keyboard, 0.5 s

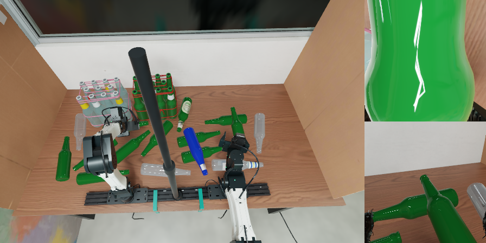R 257 818 446, 24 5 97, 97 -1 -24, 92. L -359 929 571, -16 84 51, 14 53 -83, 64. Camera 1008, -1 84 55, 100 1 0

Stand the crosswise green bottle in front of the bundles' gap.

L> d2 f1 w1 e1 x41
